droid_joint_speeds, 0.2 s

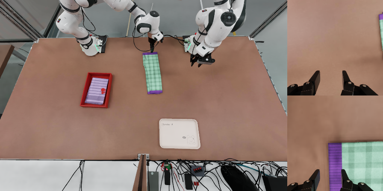R joints 66 32 21 -112 -17 142 6, 27 87 49, 0 0 -100, 100 6 0, 46. L joints 7 -35 -30 -156 -19 123 2, 334 396 233, 0 0 -100, -16 -99 0, 46. Camera 825 23 939, -33 -1 -94, 0 100 -2

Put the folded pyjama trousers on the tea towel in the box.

[0.01, 0.06, -0.02, 0.02, -0.03, 0.04, 0.02, 0.48, 0.00, 0.00, 0.00, 0.00, 0.00, 0.00, 0.00, 0.48]
